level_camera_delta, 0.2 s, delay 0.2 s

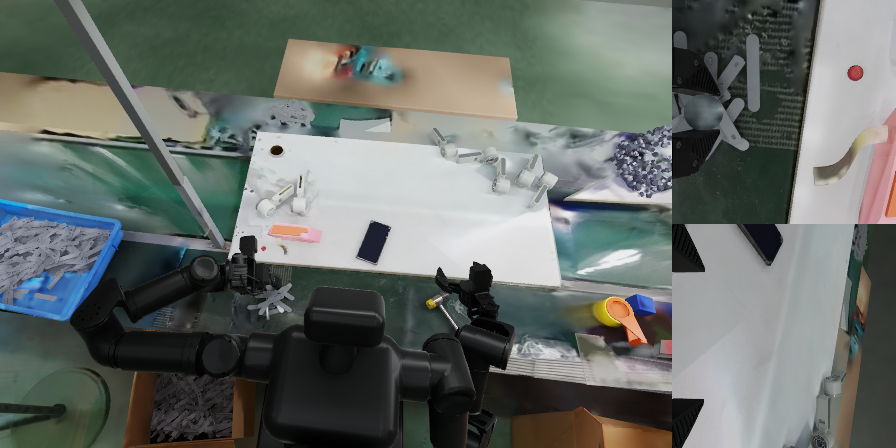R 400 1128 460, -10 56 82, 99 -5 16, 108. L -200 1203 409, 16 98 10, 99 -16 4, 32. Camera 1251, 1 88 47, 100 -1 0

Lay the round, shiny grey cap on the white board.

L591494553503544508487
